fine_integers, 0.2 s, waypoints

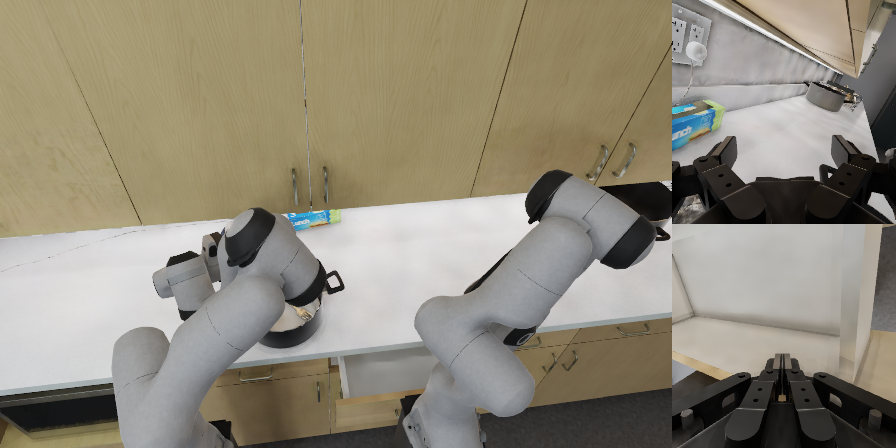R 136 -418 -48, -20 54 -81, -12 -84 -53, 1. L 504 92 194, 40 -91 -8, -84 -40 36, 85. Camera -373 10 1149, 70 -9 -71, -13 -99 0
13627,-41761,-4828,-25504,764,3073,121,50402,9151,19434,16655,-6934,12004,8484

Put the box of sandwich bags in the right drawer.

13560,-41965,-4931,-25548,763,3104,0,57340,9361,16880,14999,-7541,11311,8498
